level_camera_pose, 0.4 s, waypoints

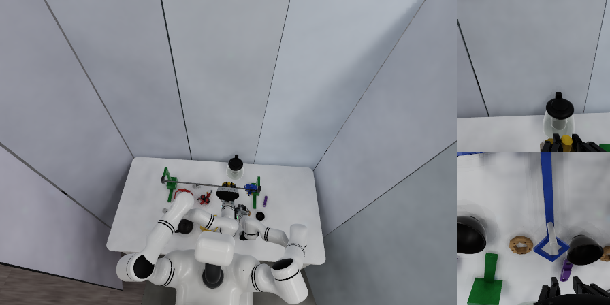R 81 1361 508, -15 77 63, -97 0 -23, 24. L 32 1165 554, 4 50 86, 100 5 -8, 15. Camera 1409, 2 84 54, 100 -3 0
R520840377485577563403500477024 L508791388504550586600505492015

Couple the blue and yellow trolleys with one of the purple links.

R517840377485577563403500477023 L508791388504550586600505492000
